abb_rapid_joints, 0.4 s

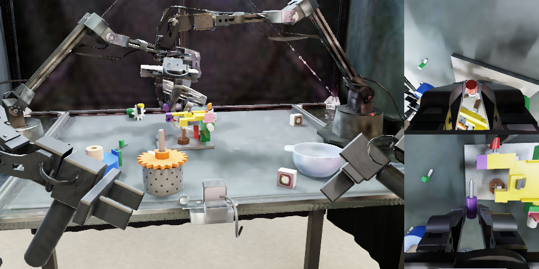R joints -3 36 -32 1 80 -95, 24 77 131, -1 11 -99, 3 -99 -11, 14. L joints 27 47 -31 -21 106 -75, 128 49 54, -53 30 -79, 7 -91 -40, 13. Camera -1022 106 369, 95 -11 -30, -12 -99 0
T_ROB_R: MoveAbsJ [-3.0,35.5,-32.3,1.3,79.7,-94.6], vmax, fine, tool0;
T_ROB_R: g_MoveTo 14.2;
T_ROB_L: MoveAbsJ [27.1,47.2,-31.2,-21.4,106.2,-74.6], vmax, fine, tool0;
T_ROB_L: g_MoveTo 12.5;

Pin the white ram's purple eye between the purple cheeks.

T_ROB_R: g_MoveTo 0.0;
T_ROB_L: MoveAbsJ [26.7,49.6,-36.3,-21.7,110.4,-77.2], vmax, fine, tool0;
T_ROB_L: g_MoveTo 0.0;
